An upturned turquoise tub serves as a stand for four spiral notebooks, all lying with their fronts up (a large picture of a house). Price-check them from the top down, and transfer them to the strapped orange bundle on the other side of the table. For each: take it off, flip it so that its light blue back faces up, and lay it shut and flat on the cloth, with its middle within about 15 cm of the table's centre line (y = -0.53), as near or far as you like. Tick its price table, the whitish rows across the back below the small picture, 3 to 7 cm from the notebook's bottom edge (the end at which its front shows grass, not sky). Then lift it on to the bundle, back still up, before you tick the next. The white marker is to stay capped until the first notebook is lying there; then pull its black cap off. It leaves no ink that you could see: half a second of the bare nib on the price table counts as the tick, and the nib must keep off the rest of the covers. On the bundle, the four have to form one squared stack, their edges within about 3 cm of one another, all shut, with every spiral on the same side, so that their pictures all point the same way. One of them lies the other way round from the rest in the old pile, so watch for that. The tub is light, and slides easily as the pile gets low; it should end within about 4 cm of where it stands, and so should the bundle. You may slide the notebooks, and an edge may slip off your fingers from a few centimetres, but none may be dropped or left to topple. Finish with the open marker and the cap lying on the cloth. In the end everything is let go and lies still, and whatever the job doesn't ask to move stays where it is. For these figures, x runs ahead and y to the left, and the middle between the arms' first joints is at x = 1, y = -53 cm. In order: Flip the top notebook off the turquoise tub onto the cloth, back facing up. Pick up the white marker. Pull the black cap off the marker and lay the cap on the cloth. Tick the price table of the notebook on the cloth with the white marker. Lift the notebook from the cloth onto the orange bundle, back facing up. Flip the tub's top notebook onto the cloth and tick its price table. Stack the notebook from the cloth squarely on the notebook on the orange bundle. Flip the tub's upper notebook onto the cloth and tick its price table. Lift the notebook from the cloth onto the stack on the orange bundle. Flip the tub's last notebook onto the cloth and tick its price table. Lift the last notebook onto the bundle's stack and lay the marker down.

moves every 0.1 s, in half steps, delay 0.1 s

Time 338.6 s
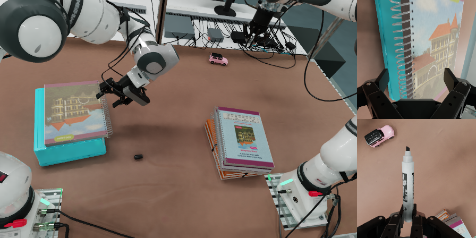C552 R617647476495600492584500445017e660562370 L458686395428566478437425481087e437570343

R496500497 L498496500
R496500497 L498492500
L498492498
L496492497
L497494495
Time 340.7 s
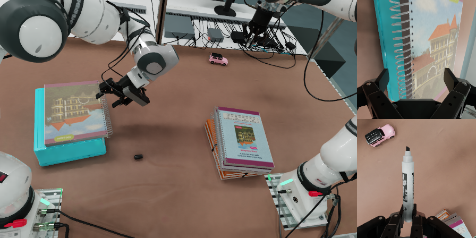C552 R617647476495600492584500446017e660562370 L458686394428566478437425481087e437570343

L467524491
L461528490
L459530492
L456530494
L456530495
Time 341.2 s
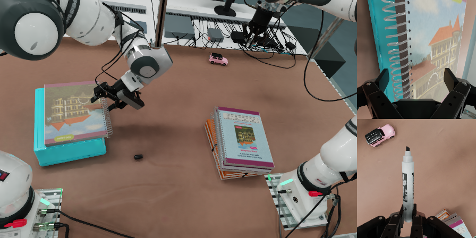C552 R617647476495600492584500446017e660562370 L452690392429566476437425481087e435569343

L456528495
L462524496
L468520499
L477512503
L485506506
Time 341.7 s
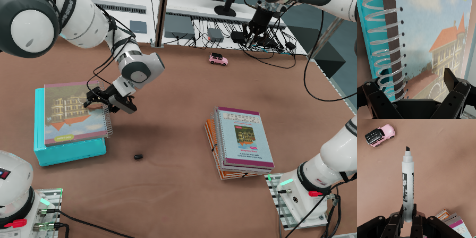C552 R617647476495600492584500446017e660562370 L446695389429566476436425481087e433568342

L489498508
L489494508
L489480508
L489466508
L489452506
L489442504
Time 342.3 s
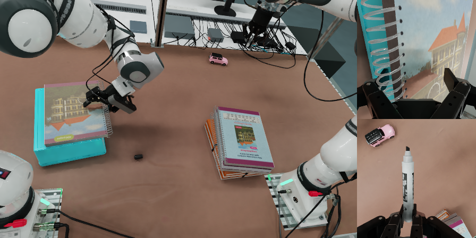C552 R617647476495600492584500446017e660562370 L446694390429567477436426480087e433567341

L490438502497498508500
L492436501494498511500
L494434499489498519460
L500434502486498524460
L505436505485500530460
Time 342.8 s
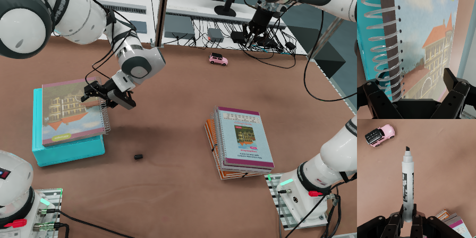C552 R617647476495600492584500446017e660562370 L444684390425562477441422479068e433566339

L509442507483500534460
L512452514483500534460
L513460520483500534460
L511472522486500528469
L513484522489498521478
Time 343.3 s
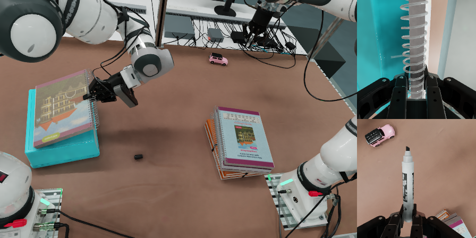C552 R617647476495600492584500446017e660562370 L444674388416547474455412485022e437568341

L515492522492498513480
L515490522495500509480
L513488522497500508480
L513488522497500506490
L513488522497500506490
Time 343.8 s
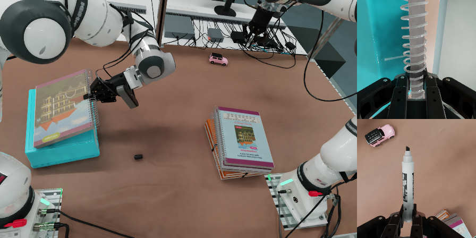C552 R617647476495600492584500446017e660562370 L444674388414542472460409487020e439572344

L513488522497500506490
L515492522
L513494520
L510494516
L505492509
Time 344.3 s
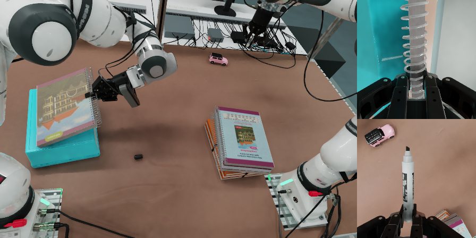C552 R617647476495600492584500446017e660562370 L446674390413540471462408488020e441574345

L500492502
L498492500
L497494495
L495496495
L495496495
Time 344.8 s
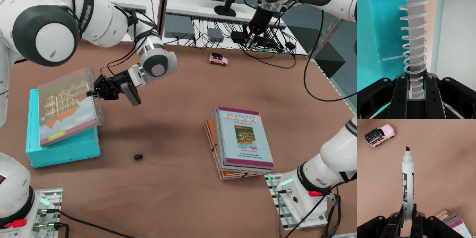C552 R617647476495600492584500446017e660562370 L446673391413540471462408488020e441575346

L497492495
L497488495
L501466496
L504446499
L518416503505498493490
L530396504508496485490
L553376508515488466490
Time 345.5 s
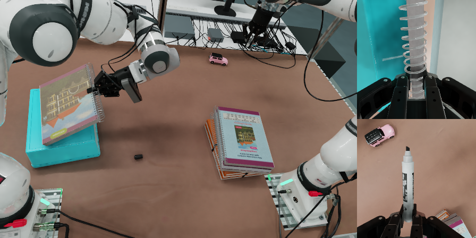C552 R617647476495600492584500446017e660562370 L448666394414542473460409489020e440572343

L572360509522480451490
L585376515527468443490
L591398528531460442490
L597438541533454444490
L603472552534446450490
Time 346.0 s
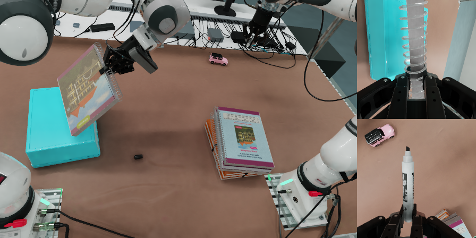C552 R617647476495600492584500446017e660562370 L462645397432568471438426472020e436564335

L609492557533440454490
L614498560533436454490
L618496562533434456490
L620494564535434457490
L615496556536432463490
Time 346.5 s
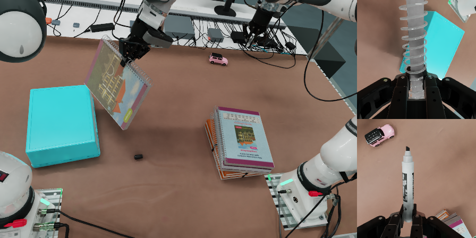C552 R617647476495600492584500446017e660562370 L483642408466590474435457437020e433563334

L611502545539430467490
L604506532540428474490
L600508521542426478490
L596508508543426480490
L592506504545426480490
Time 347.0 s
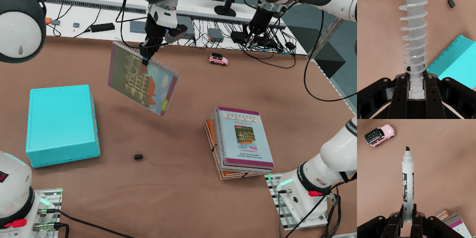C552 R617647476495600492584500446017e660562370 L502645416486598489459485410020e434562333

L586502505547426481490
L579500510549426483490
L572500517551428483490
L572502521551430483490
L558510515557446482490
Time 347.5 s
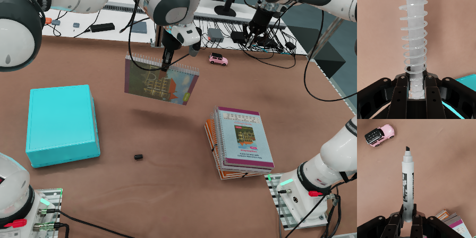C552 R617647476495600492584500446017e660562370 L519649416492599513495513401020e436560327

L547520507563462485490
L531530493571482486490
L519534479574494489490
L511536467576502489490
L506534460574508489490
